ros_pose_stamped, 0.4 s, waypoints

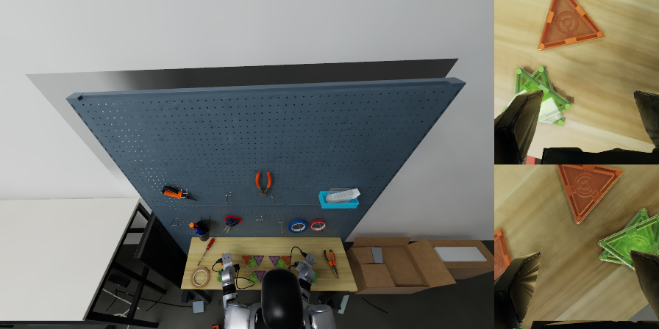R 255 -194 48, 32 -25 -92, -63 -78 -1, 75. L 245 229 48, 35 12 -93, 31 -95 0, 74. Camera -51 79 1237, 69 5 -73, 3 -100 -4
right_pose: {position: {x: 0.2551, y: -0.1936, z: 0.0483}, orientation: {x: 0.922, y: -0.327, z: 0.194, w: 0.066}}
right_gripper: {position: 0.0750}
left_pose: {position: {x: 0.2449, y: 0.2287, z: 0.0478}, orientation: {x: -0.970, y: -0.154, z: -0.187, w: 0.031}}
left_gripper: {position: 0.0744}

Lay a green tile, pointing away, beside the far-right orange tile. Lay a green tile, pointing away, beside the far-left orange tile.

right_pose: {position: {x: 0.2290, y: -0.2345, z: 0.0368}, orientation: {x: 0.899, y: -0.387, z: 0.189, w: 0.082}}
right_gripper: {position: 0.0763}
left_pose: {position: {x: 0.2174, y: 0.2664, z: 0.0369}, orientation: {x: -0.975, y: -0.101, z: -0.196, w: 0.023}}
left_gripper: {position: 0.0758}
